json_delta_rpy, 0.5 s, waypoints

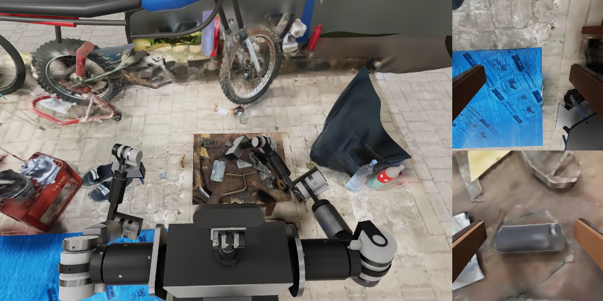R 705 -13 31, 32 53 -79, 86 -51 0, 73. L 481 459 97, -3 0 -100, -1 -100 0, 74. Camera -172 16 1388, 55 -2 -84, -2 -100 1

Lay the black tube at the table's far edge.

{"right": {"position": {"x": 0.1, "y": -0.4, "z": -12.9}, "rotation": {"roll": 0.0, "pitch": 0.0, "yaw": 1.2}}}
